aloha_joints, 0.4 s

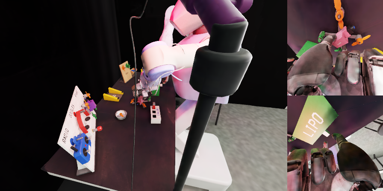R joints 142 -40 -84 133 -144 -24 5, 211 -157 101, 18 1 -98, 4 -100 0, 31, tips -52 -68 199, -48 -107 199, -28 -75 101, -8 -76 93, 11 -84 84. L joints 101 -30 -43 107 -89 -7 -35, 374 36 41, 1 0 -100, 94 -34 1, 33, tips -49 75 195, -48 117 195, -28 79 96, -7 80 91, 13 87 82. Camera 236 816 597, 12 -82 -55, -99 -15 0
[1.768, -0.524, -0.753, 1.876, -1.557, -0.115, -0.614, 0.33, -0.049, 0.075, 0.195, -0.048, 0.117, 0.195, -0.028, 0.079, 0.096, -0.007, 0.080, 0.091, 0.013, 0.087, 0.082, 2.481, -0.690, -1.462, 2.324, -2.520, -0.421, 0.086, 0.33, -0.052, -0.068, 0.199, -0.048, -0.107, 0.199, -0.028, -0.075, 0.101, -0.008, -0.076, 0.093, 0.011, -0.084, 0.084]

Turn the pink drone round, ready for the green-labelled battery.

[1.768, -0.524, -0.753, 1.876, -1.557, -0.115, -0.614, 0.19, -0.048, 0.077, 0.195, -0.047, 0.114, 0.194, -0.028, 0.079, 0.096, -0.007, 0.080, 0.091, 0.013, 0.087, 0.082, 2.481, -0.690, -1.462, 2.324, -2.520, -0.421, 0.086, 0.36, -0.052, -0.068, 0.199, -0.048, -0.107, 0.199, -0.028, -0.074, 0.101, -0.008, -0.076, 0.093, 0.011, -0.084, 0.084]
